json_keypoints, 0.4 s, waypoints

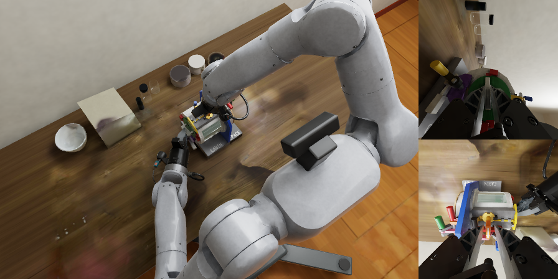R 397 0 233, 27 1 -96, -3 100 0, 19. L 420 79 132, 73 -67 -17, 23 0 97, 9. Camera -34 286 1134, 35 -23 -91, -56 -83 0
{"right": {"points": [364.1, -1.4, 348.7, 397.7, -19.9, 233.4, 396.4, 18.9, 233.3]}, "left": {"points": [333.0, 158.6, 152.3, 423.4, 78.6, 146.3, 416.9, 78.6, 118.1]}}

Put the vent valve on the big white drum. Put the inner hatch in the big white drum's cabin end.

{"right": {"points": [364.1, -1.5, 348.5, 397.6, -19.8, 233.1, 396.3, 18.8, 233.1]}, "left": {"points": [330.0, 156.1, 139.4, 419.5, 75.7, 143.5, 418.2, 75.6, 123.6]}}
